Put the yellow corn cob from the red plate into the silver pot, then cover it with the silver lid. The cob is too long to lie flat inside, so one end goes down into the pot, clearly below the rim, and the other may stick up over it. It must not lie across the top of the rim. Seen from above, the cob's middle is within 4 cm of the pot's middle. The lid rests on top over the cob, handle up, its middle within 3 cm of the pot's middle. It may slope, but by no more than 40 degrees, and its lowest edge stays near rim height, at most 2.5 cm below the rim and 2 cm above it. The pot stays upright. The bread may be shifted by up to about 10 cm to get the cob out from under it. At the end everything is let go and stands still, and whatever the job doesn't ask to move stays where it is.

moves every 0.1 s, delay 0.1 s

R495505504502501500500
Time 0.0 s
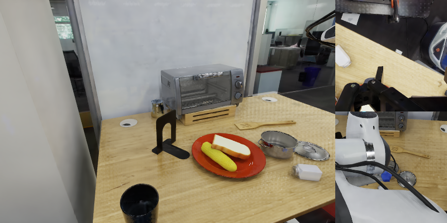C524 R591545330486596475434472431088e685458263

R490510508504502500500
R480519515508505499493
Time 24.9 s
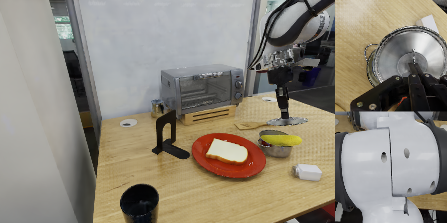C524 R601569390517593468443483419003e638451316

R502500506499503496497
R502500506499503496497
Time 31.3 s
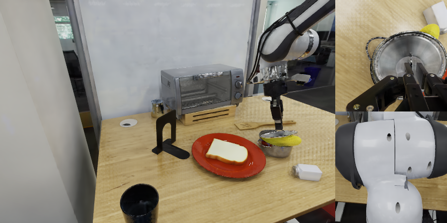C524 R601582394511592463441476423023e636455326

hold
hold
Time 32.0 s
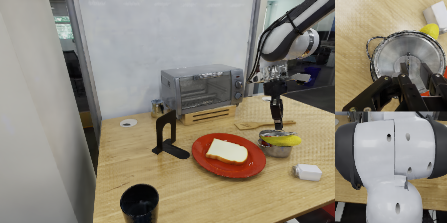C524 R601582394511592464441476423026e636455325

hold
R500496502
R499490504
R499480506500500500508
R499470508500500500508
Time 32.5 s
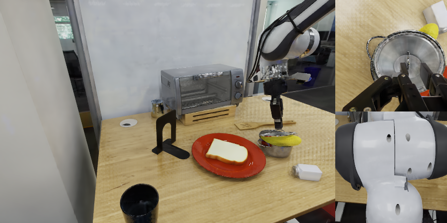C524 R601579395511593464441477422031e636455324

R500460505499500499524
R502454501499500499518
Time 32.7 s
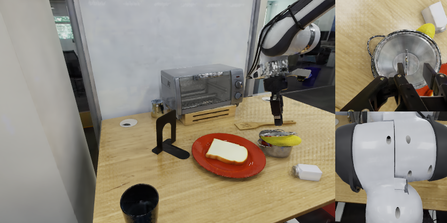C524 R600576395511593464441477422037e637454323

R503456498499500499527
R504460495499500499518
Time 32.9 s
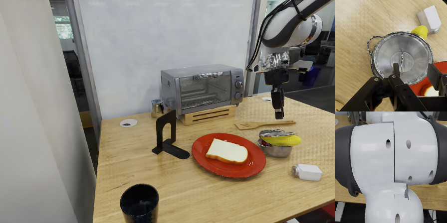C524 R600569395511593464442477422055e638453320

R504470495499500499514
R504479496499501499505
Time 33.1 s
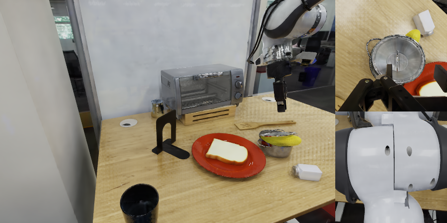C524 R601563394511593465442477422067e639451317

R503488498499501499505
R503495500
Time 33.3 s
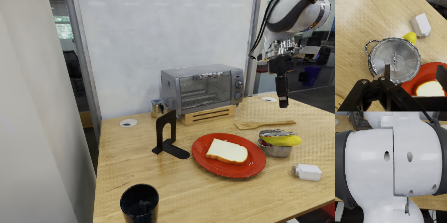C524 R601561393511593465442477422069e639451316

R502498500
R502500501
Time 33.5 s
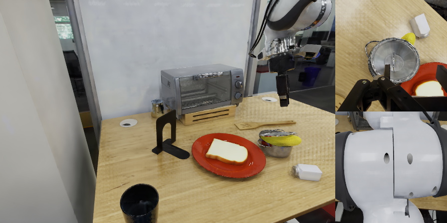C524 R601561393511593465442477422070e639450316

R502500501
R502500501
R502500501
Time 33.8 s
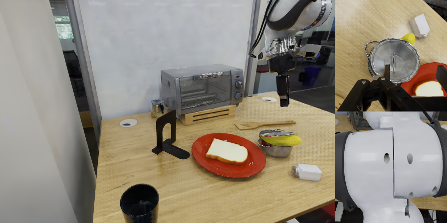C524 R601560393511593464441477422070e639450316

R501500502
R501500503
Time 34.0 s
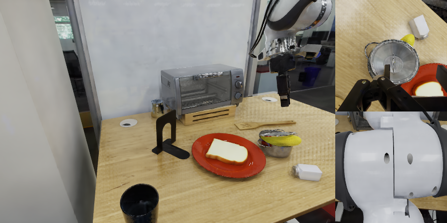C524 R602560393511593464441477423070e639450316

R500500503
R499501503
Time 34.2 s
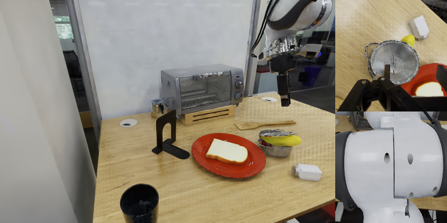C524 R602560393511593464441477423070e639451316

R499501502
R499502501
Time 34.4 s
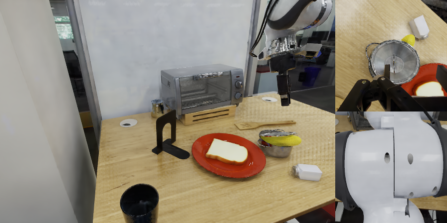C524 R602560393511593464441477423070e639451316

hold
hold
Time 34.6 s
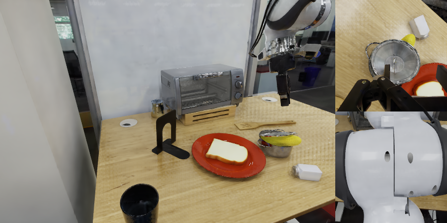C524 R602560394511592464441477423070e639451316

hold
hold
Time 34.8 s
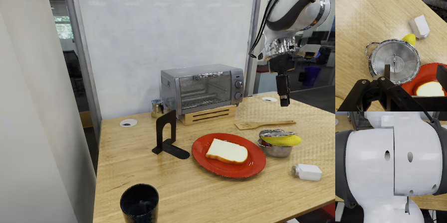C524 R602561394511592463441477423070e639451317

hold
hold
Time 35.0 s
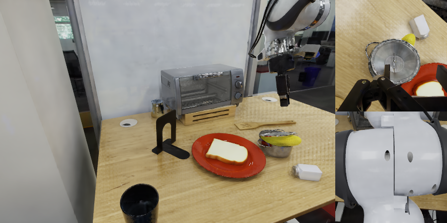C524 R601561394511592463441477423070e639451317

hold
hold
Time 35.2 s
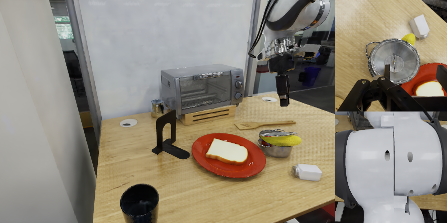C524 R601561394511592463441477423070e639451317

hold
hold
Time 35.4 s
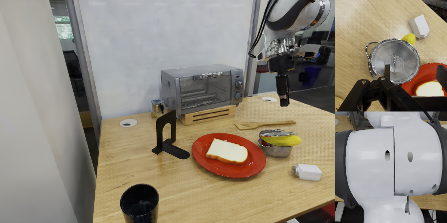C524 R602561394511592463441477423070e639451317

hold
hold
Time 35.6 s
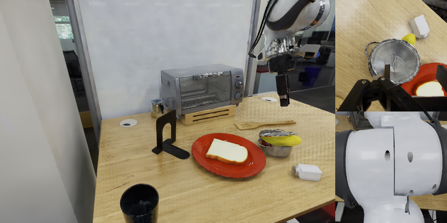C524 R602561394511592463441477423070e639451317

hold
hold
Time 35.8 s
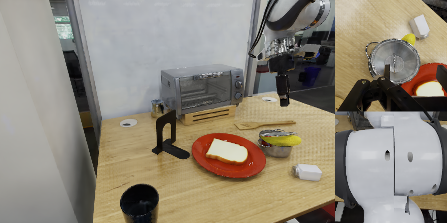C524 R602561394511592463441477423070e639451317

done
